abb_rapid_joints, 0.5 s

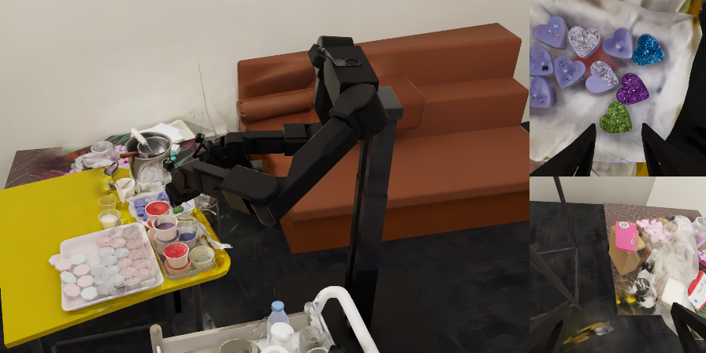R joints -5 8 0 -86 -1 0 35, 602 -267 -58, 83 -9 -56, -2 -99 13, 99. L joints 62 -33 -78 79 67 -8 -55, 645 108 51, 28 -36 -89, -80 -60 0, 44. Torso joints 13. Base. Camera 512 1689 1216, -7 -82 -56, -100 9 0
T_ROB_R: MoveAbsJ [-5.1,7.8,0.0,-85.9,-0.5,-0.4,35.2], vmax, fine, tool0;
T_ROB_R: g_MoveTo 99.1;
T_ROB_L: MoveAbsJ [62.3,-32.9,-78.3,78.6,66.8,-8.1,-54.7], vmax, fine, tool0;
T_ROB_L: g_MoveTo 44.1;
Set_torso [12.8];
Set_base [0.0,0.0,0.0];

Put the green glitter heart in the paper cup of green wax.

T_ROB_L: MoveAbsJ [62.0,-31.4,-78.6,76.0,66.1,-8.9,-53.5], vmax, fine, tool0;
T_ROB_L: g_MoveTo 43.8;
Set_base [-0.1,0.1,0.0];
